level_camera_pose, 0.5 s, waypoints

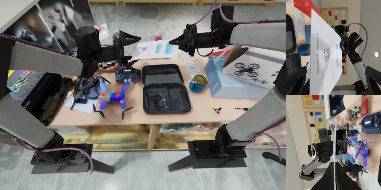R 125 300 464, -96 21 17, 20 98 -7, 2. L -19 313 438, 95 4 32, 4 -100 -1, 87. Camera 558, 1 83 56, 100 -1 0
R531575366404521517520598493002 L495578359595504532504400499087

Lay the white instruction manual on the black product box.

R531575366404522517521598493000 L497581359595505531505400501026
